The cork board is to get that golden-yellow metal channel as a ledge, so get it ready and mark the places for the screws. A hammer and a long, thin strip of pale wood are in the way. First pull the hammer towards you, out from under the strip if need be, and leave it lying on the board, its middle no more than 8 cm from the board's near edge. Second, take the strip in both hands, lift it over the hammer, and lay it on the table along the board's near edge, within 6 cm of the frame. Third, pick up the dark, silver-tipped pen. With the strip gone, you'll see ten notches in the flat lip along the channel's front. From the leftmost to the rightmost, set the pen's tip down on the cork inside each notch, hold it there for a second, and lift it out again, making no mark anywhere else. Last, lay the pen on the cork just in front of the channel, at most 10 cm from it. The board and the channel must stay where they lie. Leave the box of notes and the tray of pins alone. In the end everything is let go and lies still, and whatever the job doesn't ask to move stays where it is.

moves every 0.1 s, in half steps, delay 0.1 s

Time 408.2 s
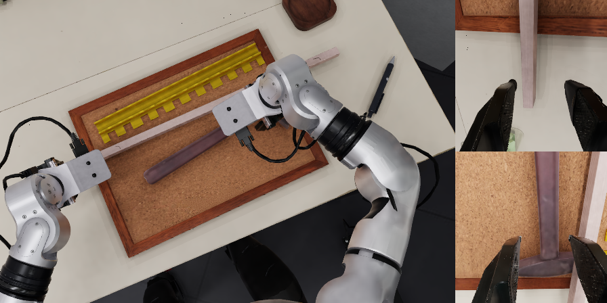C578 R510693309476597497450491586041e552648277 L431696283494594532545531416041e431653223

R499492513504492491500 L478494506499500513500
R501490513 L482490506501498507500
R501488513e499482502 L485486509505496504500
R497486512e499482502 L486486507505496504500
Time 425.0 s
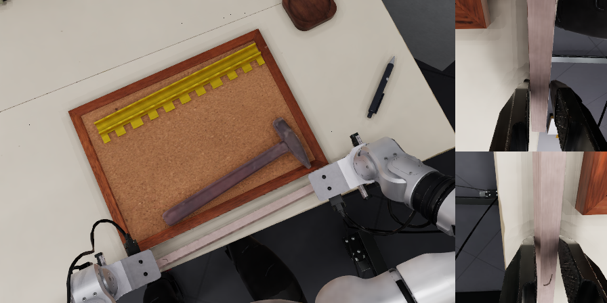C578 R554708288495600506457492590018e576632256 L450710236495600495547498412017e428653213

R504504500 L499498508
R504502500 L500498506
R504502500 L498498506
L498498504
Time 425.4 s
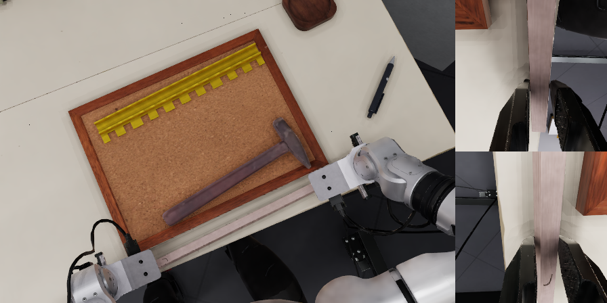C578 R554708288495600506458492590018e576632256 L450710236495600496547499412017e428654213

hold
hold
hold
hold
R502498501501500498516 L499498502499500502525
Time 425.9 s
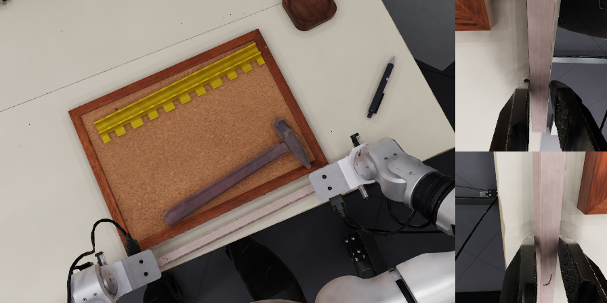C578 R555708287495600506458492590018e576632256 L450709236495600497546499411017e428653213

R502498501501500498516 L499498502499500502525
R501476498500500500512 L500496500500500500518
R498454495 L503496499
R495448502505512509500 L503490499
